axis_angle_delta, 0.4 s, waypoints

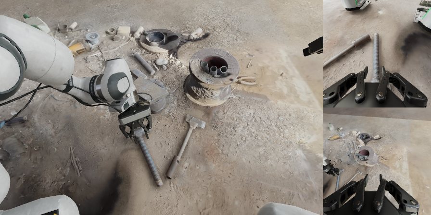R 461 -414 467, 53 18 -83, 27 -96 -4, 42. L 385 114 60, -47 -23 -85, -44 90 0, 51. Camera -16 -3 845, 59 3 -81, 3 -100 -2

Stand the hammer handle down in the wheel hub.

right position: 0.0 0.0 0.0; gripper: 4.2
left position: -0.3 -0.1 -2.3; rotation: 0.10 -0.11 0.99 0.4; gripper: 5.2
